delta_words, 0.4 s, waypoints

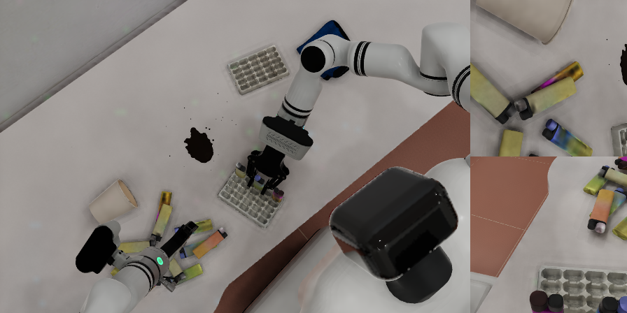R 50 1181 251, -33 76 -55, -86 0 51, 26. L -97 1112 135, 28 85 44, 57 -52 64, 36. Camera 1203, 0 97 26, 100 0 0

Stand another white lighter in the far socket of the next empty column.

R right 0 tipaway 0 open 1 L left 50 down 2 near 14 tipaway 2 cw 32 tipleft 20 open 1
